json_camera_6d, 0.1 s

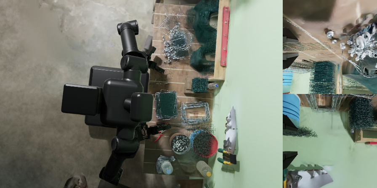R 181 219 1824, 97 -22 10, 9 -2 -100, 39. L 155 -175 2050, 82 40 41, 37 17 -91, 20. Camera 2085, 1 0 -100
{"right": {"position": [0.181, 0.219, 1.824], "rotation": [-0.216, -0.976, -0.002, 0.094, -0.019, -0.995], "gripper": 0.039}, "left": {"position": [0.155, -0.175, 2.050], "rotation": [0.438, -0.899, 0.006, 0.369, 0.174, -0.913], "gripper": 0.020}}

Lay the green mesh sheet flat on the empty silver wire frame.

{"right": {"position": [0.181, 0.219, 1.824], "rotation": [-0.217, -0.976, -0.003, 0.094, -0.018, -0.995], "gripper": 0.040}, "left": {"position": [0.161, -0.171, 2.048], "rotation": [0.438, -0.899, 0.008, 0.508, 0.240, -0.827], "gripper": 0.030}}
